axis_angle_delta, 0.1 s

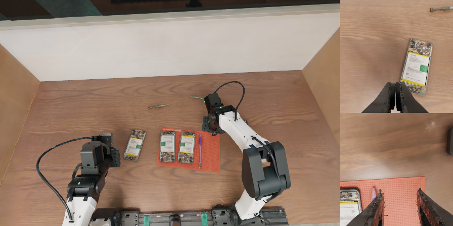R 379 -194 70, 21 -8 -97, -16 -99 4, 36. L 266 252 152, 69 1 -73, 1 -100 0, 0. Camera 35 3 873, 48 0 -88, -3 -100 -2

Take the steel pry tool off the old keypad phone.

right position: 1.1 -5.6 2.5; rotation: 0.06 0.42 0.90 10.5; gripper: 3.6
left position: 0.0 0.0 0.0; rotation: 0.38 -0.61 0.70 0.2
